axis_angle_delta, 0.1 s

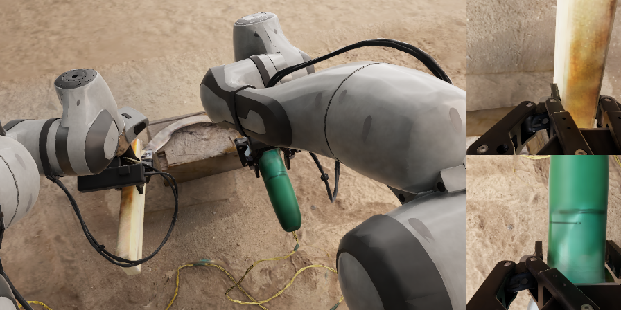R 467 -210 207, -32 -8 -94, -3 100 -7, 65. L 522 106 137, -12 -5 -99, 9 99 -6, 31. Camera 59 -30 963, 52 -12 -85, -22 -98 0

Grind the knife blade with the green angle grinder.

right position: 0.0 2.6 -0.1; rotation: -0.01 -0.22 -0.97 9.7; gripper: 2.5
left position: 0.0 1.0 3.3; rotation: -0.80 0.60 -0.01 8.3; gripper: 0.0
